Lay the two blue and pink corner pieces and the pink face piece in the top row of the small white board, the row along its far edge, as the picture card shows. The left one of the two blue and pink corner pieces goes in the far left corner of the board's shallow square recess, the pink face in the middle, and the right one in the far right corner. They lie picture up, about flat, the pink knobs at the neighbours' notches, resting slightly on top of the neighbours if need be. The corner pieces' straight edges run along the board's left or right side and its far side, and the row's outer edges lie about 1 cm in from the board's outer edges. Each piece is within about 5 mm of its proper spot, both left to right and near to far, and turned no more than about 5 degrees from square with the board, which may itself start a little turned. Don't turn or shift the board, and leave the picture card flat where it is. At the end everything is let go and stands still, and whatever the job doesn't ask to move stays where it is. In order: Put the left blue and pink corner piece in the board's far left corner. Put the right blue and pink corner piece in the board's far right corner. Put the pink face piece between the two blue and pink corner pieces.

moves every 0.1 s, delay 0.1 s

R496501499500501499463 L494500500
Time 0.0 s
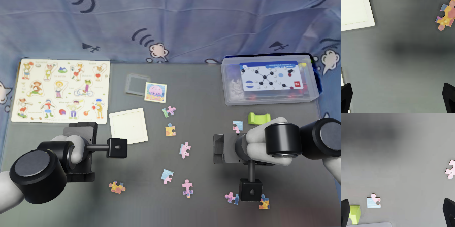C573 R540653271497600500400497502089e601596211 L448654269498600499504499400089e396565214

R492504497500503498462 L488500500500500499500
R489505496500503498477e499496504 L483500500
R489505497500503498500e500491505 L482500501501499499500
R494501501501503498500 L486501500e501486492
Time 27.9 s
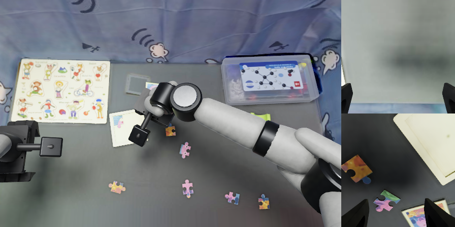C573 R490670300499600501411499546053e563590251 L414652268500600500505500400089e396550197

R518500497500508499500
R517500497500508499500
R513500496499505500500
R513500498499505500500
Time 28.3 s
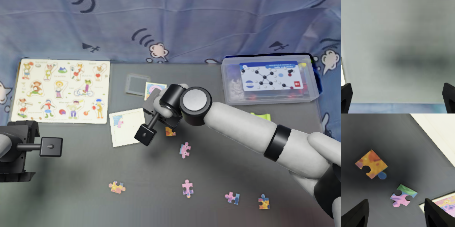C573 R496670299500600501416499554053e567589249 L414652268500600500505500400089e396550197

R514500497499507500500
R516500497500508500500
R517500497500508500500
R518501496499508500500
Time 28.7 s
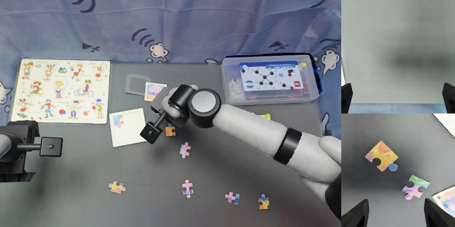C573 R501669300499600501421499562053e571588247 L414652268500600500505500400089e396550197

R513500496499505500500
R513500496499505500500
R513500496499507500500
R517501496499508499500
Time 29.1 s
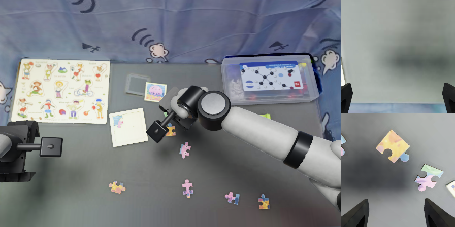C573 R506669300499600501426498568053e574587245 L414652268500600500505500400089e396550197

R517501496499508500500
R516501495499508500500
R512502495499506500500
R512501496499505500500
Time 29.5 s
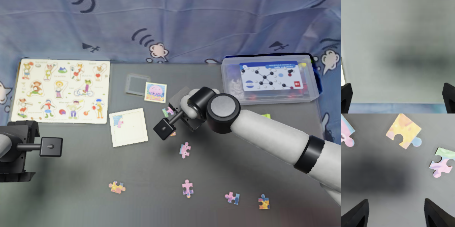C573 R512669300500600502434499575053e577586243 L414652268500600500505500400089e396550197

R514501495499507500500
R517501496499508500500e510501491
R517501495499508500500e510502491
R517501495499508500500
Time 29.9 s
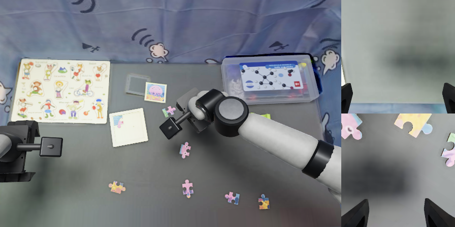C573 R517669298499600501440499580053e580585241 L414652268500600500505500400089e396550197

R513500497499506499500
R512499498499506500500
R513499497500507501500
R517499498500508500500
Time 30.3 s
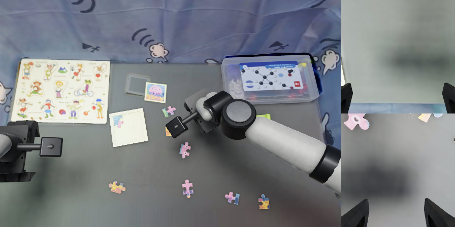C573 R522670298500600501447499585053e583585239 L414652268500600500505500400089e396550197

R517500497499508500500
R515499497499508500500
R512500497499506500500
R512500497500506500500
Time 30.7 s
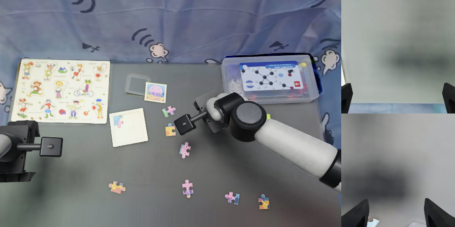C573 R528670298500600501455499589053e585584236 L414652268500600500505500400089e396550197

R513499497500508500500
R516499497499508500500
R516499497499508501500
R516499497500508501500
